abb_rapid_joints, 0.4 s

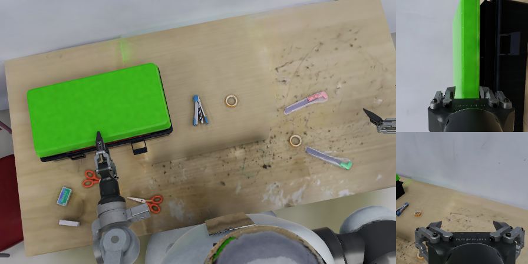R joints -108 65 84 113 15 -26 -66, 304 -453 255, 76 33 -57, 39 -92 -1, 102. L joints 112 -73 -24 -111 75 16 -11, 373 250 142, 97 2 -25, -25 0 -97, 50. Camera 95 49 1343, 20 -4 -98, -21 -98 0
T_ROB_R: MoveAbsJ [-107.7,64.8,84.1,113.0,14.7,-26.1,-65.6], vmax, fine, tool0;
T_ROB_R: g_MoveTo 101.8;
T_ROB_L: MoveAbsJ [112.5,-73.4,-23.8,-111.2,75.5,16.0,-10.9], vmax, fine, tool0;
T_ROB_L: g_MoveTo 49.8;

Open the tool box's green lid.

T_ROB_L: MoveAbsJ [107.8,-62.0,-32.9,-128.1,63.9,11.7,18.6], vmax, fine, tool0;
T_ROB_L: g_MoveTo 49.6;
